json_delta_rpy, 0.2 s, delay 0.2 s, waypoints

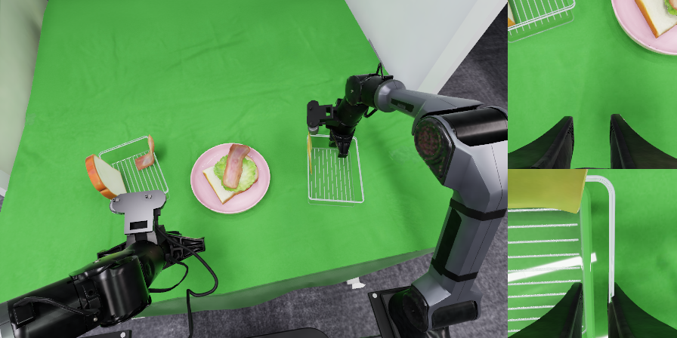R 429 -289 41, 11 4 -99, 96 -25 10, 17. L 187 141 165, 48 1 -88, -3 -100 -3, 24. Camera 11 1 692, 49 -8 -87, -17 -99 0

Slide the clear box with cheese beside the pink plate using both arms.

{"right": {"position": {"x": -32.2, "y": 3.5, "z": -3.0}, "rotation": {"roll": -0.5, "pitch": -0.6, "yaw": -12.4}, "grip": 0.14}, "left": {"position": {"x": -6.0, "y": -25.9, "z": -5.1}, "rotation": {"roll": -0.6, "pitch": -2.5, "yaw": 0.1}, "grip": 0.25}}
